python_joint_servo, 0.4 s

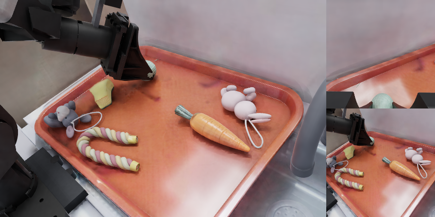R joints 24 85 23 16 37 30, 301 45 25, 75 -31 -58, -37 -93 2, 27. Camera 45 -373 347, 41 63 -66, 69 -69 -24
arm.servo_j([0.428, 1.489, 0.404, 0.280, 0.642, 0.530])
arm.gripper.move(0.027)

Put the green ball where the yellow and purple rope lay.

arm.servo_j([0.433, 1.492, 0.403, 0.273, 0.647, 0.531])
arm.gripper.move(0.062)
